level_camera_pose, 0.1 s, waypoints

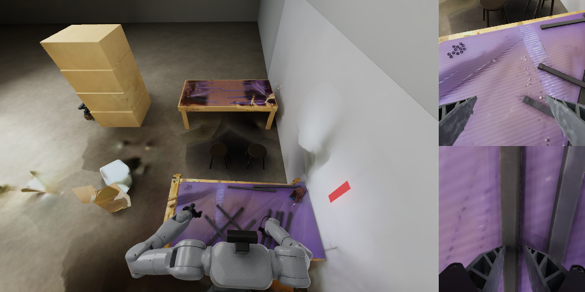R 353 1522 284, -2 100 -5, 91 0 -41, 20. L -200 1309 422, 20 83 53, 95 -2 -33, 83. Camera 1539, -1 78 63, 100 1 0
R588881321498600495591500459020 L450827356520583553595498467083

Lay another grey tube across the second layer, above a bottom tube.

R586869322498600495591500458000
